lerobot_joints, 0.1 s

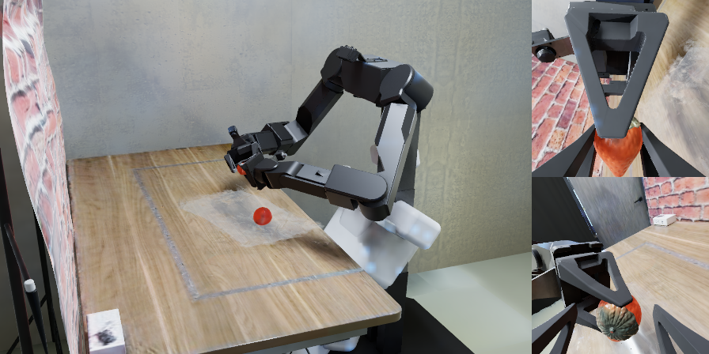R joints -25 27 34 -91 -69 31 33, 438 -28 174, 31 94 -13, 86 -33 -39, 74. L joints 39 -31 -57 96 -22 -20 16, 442 -19 168, 30 -94 -14, -42 0 -91, 38. Camera 984 1688 792, -32 -88 -34, -94 34 0
{"right_j1.pos": -25.3, "right_j2.pos": 27.4, "right_j3.pos": 34.5, "right_j4.pos": -91.0, "right_j5.pos": -68.6, "right_j6.pos": 30.5, "right_j7.pos": 32.6, "right_grip.pos": 74, "left_j1.pos": 38.7, "left_j2.pos": -31.0, "left_j3.pos": -56.6, "left_j4.pos": 96.0, "left_j5.pos": -21.8, "left_j6.pos": -20.1, "left_j7.pos": 15.9, "left_grip.pos": 38}

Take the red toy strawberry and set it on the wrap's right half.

{"right_j1.pos": -25.8, "right_j2.pos": 26.2, "right_j3.pos": 34.9, "right_j4.pos": -90.5, "right_j5.pos": -67.6, "right_j6.pos": 29.6, "right_j7.pos": 32.8, "right_grip.pos": 75, "left_j1.pos": 38.7, "left_j2.pos": -31.0, "left_j3.pos": -56.6, "left_j4.pos": 96.0, "left_j5.pos": -21.8, "left_j6.pos": -20.1, "left_j7.pos": 15.9, "left_grip.pos": 0}
